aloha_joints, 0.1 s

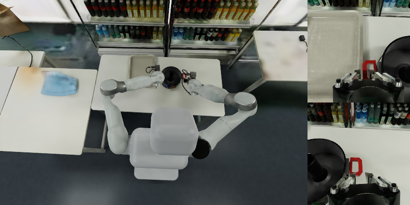R joints -135 -41 75 102 125 -7 36, 612 -240 89, 64 4 -77, 7 -100 1, 25. L joints -22 -70 71 -83 -140 11 -66, 625 30 75, 50 3 -87, 6 -100 0, 20. Camera -42 17 1303, 32 2 -95, 3 -100 -1
[-0.391, -1.218, 1.236, -1.455, -2.445, 0.198, -1.151, 0.22, -2.363, -0.713, 1.307, 1.774, 2.187, -0.117, 0.621, 0.28]

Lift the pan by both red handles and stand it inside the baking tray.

[-0.391, -1.218, 1.236, -1.455, -2.445, 0.198, -1.151, 0.22, -2.362, -0.714, 1.310, 1.773, 2.190, -0.114, 0.623, 0.28]
